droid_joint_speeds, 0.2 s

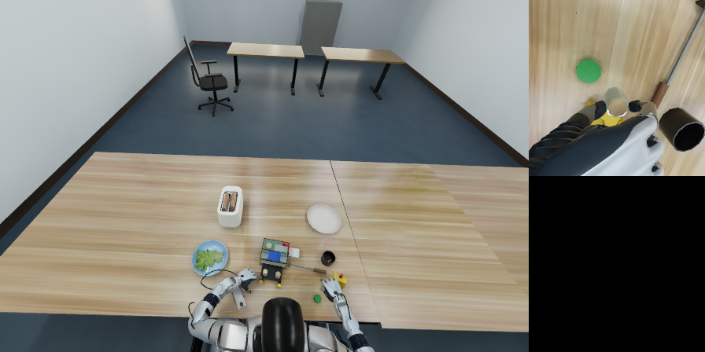R joints 32 -60 -2 -20 -47 0 -1, 221 -248 76, 21 7 -98, 95 24 22, 24, tips 6 79 134, 7 117 134, -5 80 89, -20 82 88, -33 86 82. L joints -15 51 -39 9 30 -28 -10, 224 97 18, -29 -38 -88, 78 -63 1, 69, tips -11 59 136, -14 146 129, 7 81 87, 20 83 85, 34 87 79. Camera -50 65 1147, 68 1 -74, 6 -100 3

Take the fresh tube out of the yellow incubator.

[-0.27, 0.33, 0.46, -0.48, -0.47, 0.47, 0.46, 0.89, 0.000, 0.000, 0.000, 0.000, 0.000, 0.000, 0.000, 0.000, 0.000, 0.000, 0.000, 0.000, 0.000, 0.000, 0.000, 0.00, 0.00, 0.00, 0.00, 0.00, 0.00, 0.00, 0.23, 0.000, 0.000, 0.000, 0.000, 0.000, 0.000, 0.000, 0.000, 0.000, 0.000, 0.000, 0.000, 0.000, 0.000, 0.000]
